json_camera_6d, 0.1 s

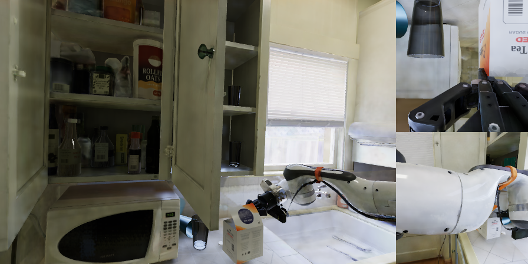R 202 368 850, -88 35 -32, 36 4 -93, 2. Camera 551, 4 -100 -2
{"arm": {"position": [0.202, 0.368, 0.850], "rotation": [0.315, 0.936, 0.157, 0.356, 0.037, -0.934], "gripper": 0.002}}

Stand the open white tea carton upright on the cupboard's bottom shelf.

{"arm": {"position": [0.202, 0.361, 0.851], "rotation": [0.297, 0.944, 0.142, 0.354, 0.029, -0.935], "gripper": 0.000}}
